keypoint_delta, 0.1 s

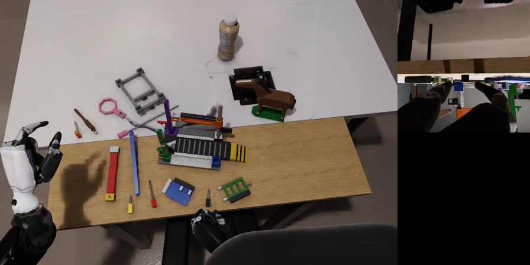R 26 855 179, 7 51 86, -100 1 8, 32, tips -1 90 172, -1 141 179, -14 100 120, -32 100 120, -50 102 118. L -300 550 281, 54 -2 84, -53 -79 32, 24, tips -1 100 164, -4 143 174, 7 102 116, 26 106 115, 44 111 111. Camera 872, 0 90 45, 100 0 0

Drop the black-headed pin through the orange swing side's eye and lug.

R501506515494500500503499499t500499500i500500500r500500500 L500500500497495502503504498t500501500i500499500
